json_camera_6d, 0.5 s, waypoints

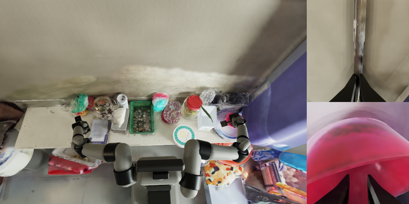R 633 144 1366, 30 12 95, -29 -94 21, 21. L -546 230 1380, -19 27 94, 89 -37 28, 4. Camera 1350, 1 -47 -89
{"right": {"position": [0.633, 0.144, 1.366], "rotation": [-0.910, 0.335, 0.243, -0.289, -0.935, 0.206], "gripper": 0.021}, "left": {"position": [-0.546, 0.230, 1.380], "rotation": [-0.424, -0.890, 0.167, 0.886, -0.369, 0.282], "gripper": 0.004}}

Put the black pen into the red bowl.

{"right": {"position": [0.616, 0.122, 1.289], "rotation": [-0.910, 0.335, 0.244, -0.289, -0.935, 0.205], "gripper": 0.022}, "left": {"position": [-0.527, 0.196, 1.282], "rotation": [-0.241, -0.959, 0.149, 0.951, -0.203, 0.232], "gripper": 0.000}}
